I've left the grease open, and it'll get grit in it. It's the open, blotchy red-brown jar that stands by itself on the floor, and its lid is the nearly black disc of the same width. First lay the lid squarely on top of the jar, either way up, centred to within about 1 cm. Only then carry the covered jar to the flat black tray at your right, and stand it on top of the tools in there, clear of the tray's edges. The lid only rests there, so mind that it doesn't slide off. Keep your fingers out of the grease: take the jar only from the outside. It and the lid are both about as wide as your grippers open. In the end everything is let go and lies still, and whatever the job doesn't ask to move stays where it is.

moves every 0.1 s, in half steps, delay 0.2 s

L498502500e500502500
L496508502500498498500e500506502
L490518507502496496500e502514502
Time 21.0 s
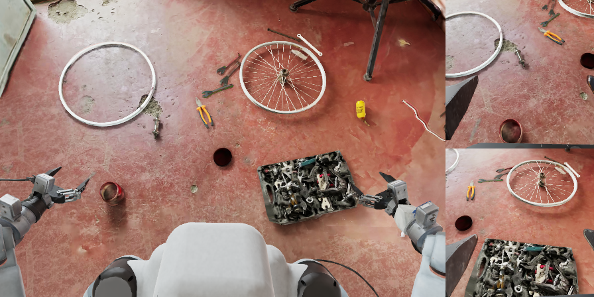C570 R614730305472558577594500534102e605699165 L384731312531557576592502461102e390699170

L485528511502492494500e504522504
L481540513503490490500e506528506
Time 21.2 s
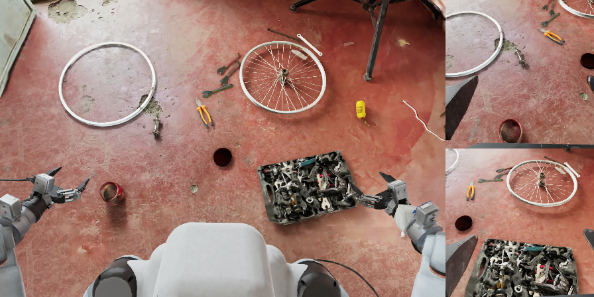C570 R614730305472558577594500534102e605699165 L383732312531557576592501462101e390700170

L481550517503490488500e507534508
L481562519501488488500e507540512
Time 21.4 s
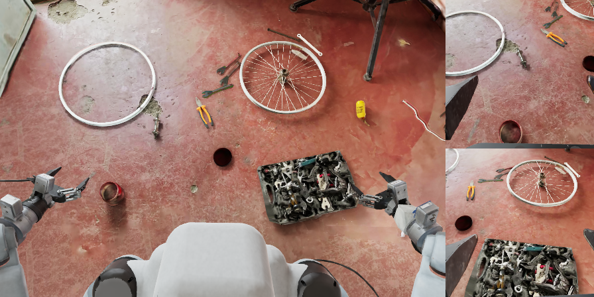C570 R614730305472558577594500534102e605699165 L382736314530555578594499465101e390703171

L486572523501486486500e509546513
L492584527503486484500e511550517
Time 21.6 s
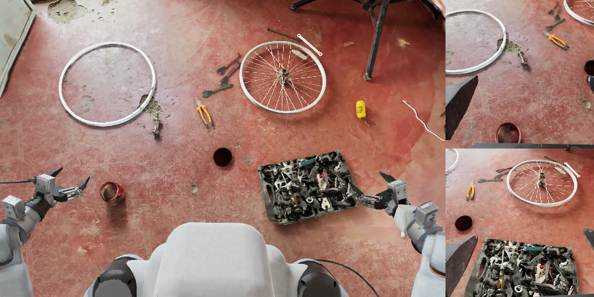C570 R614730305472558577594500534102e605699165 L380742316529553579595495469101e391706172

L498596530501488482500e510554521
L508606533499488482500e510558527
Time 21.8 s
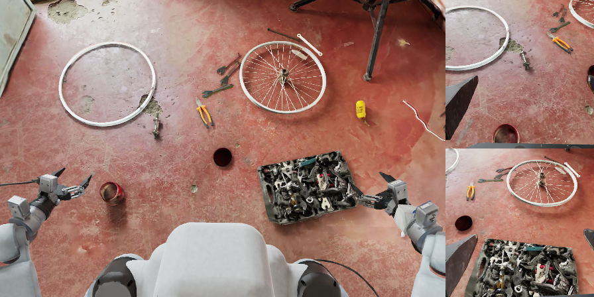C570 R614730305472558577594500534102e605699165 L379748318528552581596491472101e391710173

L519614539499488482500e512562531
L537622541497490482500e515564535
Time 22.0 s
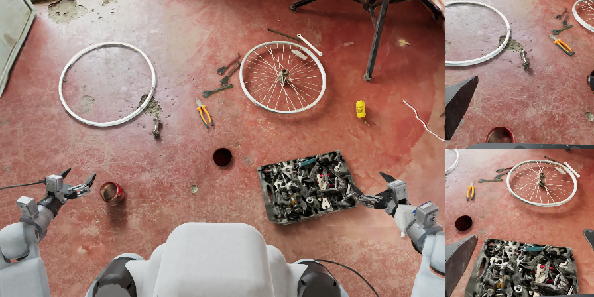C570 R614730305472558577594500534102e605699165 L379760322527550582596485478101e393717176

L554628546497492482500e513564541
L570630549495494482500e513564547
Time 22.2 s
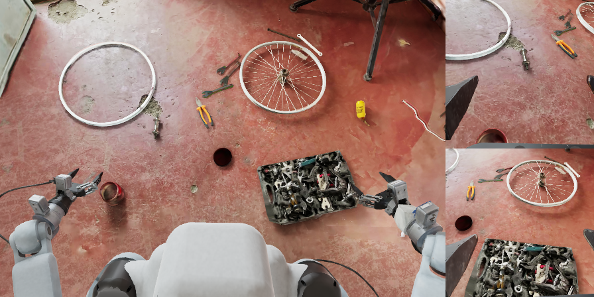C570 R614730305472558577594500534102e605699165 L382772326527549583596479482101e394723179

L588634550493496482500e516564551
L604630553493498484500e516562557
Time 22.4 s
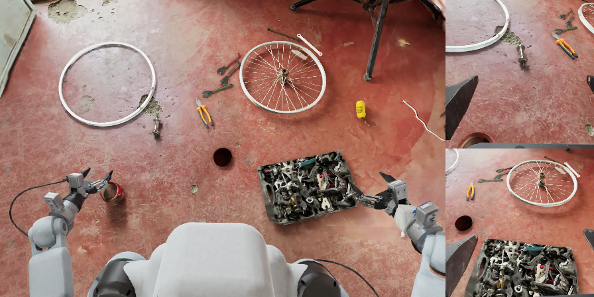C570 R614730305472558577594500534102e605699165 L389785331527548583595473485101e395729184

L622626553493502488500e516560561
L636620552491506491500e515556567
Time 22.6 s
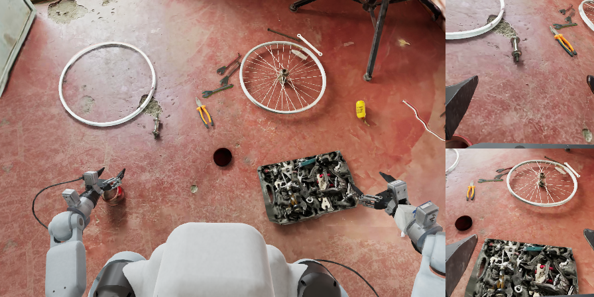C570 R614730305472558577594500534102e605699165 L396795335528549583594469486101e397734188

L648612549491508493500e515554571
L656602545494510496500e517550575
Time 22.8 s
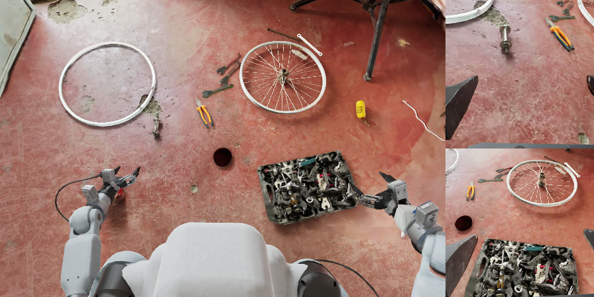C570 R614730305472558577594500534102e605699165 L412810341532550580592464486101e399741196

L661594538494514498500e518544577
L661586532494516500500e516540581
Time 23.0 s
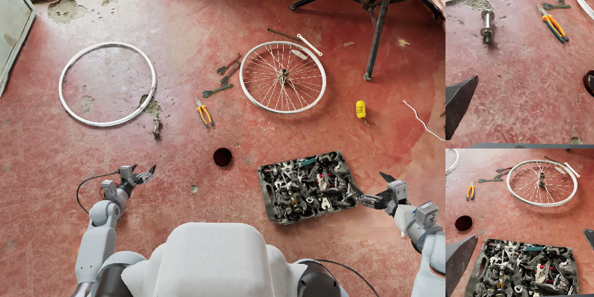C570 R614730305472558577594500534102e605699165 L426820346534552578592463484101e400746203

L656576529496516504500e516534583
L652566523497518508500e518530581
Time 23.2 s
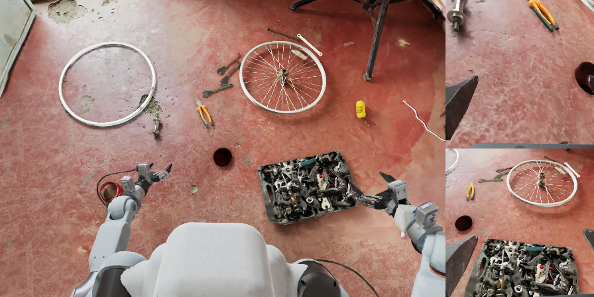C570 R614730305472558577594500534102e605699165 L442829349538553576591463480101e402750210

L644558518499520510500e518524581
L629548515501520514500e516518581
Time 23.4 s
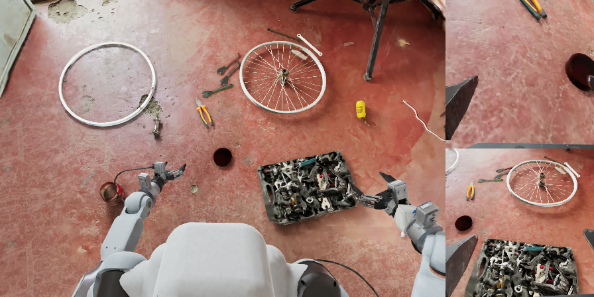C570 R614730305472558577594500534102e605699165 L457836351541555573590465475101e404753219

L615546510503520516500e514514579
L605538508505518516500e514510577
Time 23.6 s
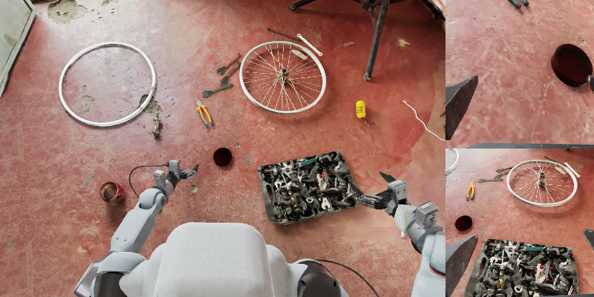C570 R614730305472558577594500534102e605699165 L467839353543556571590468471101e405755224

L589534506505518518500e513506573
L577530504507518518500e513502567
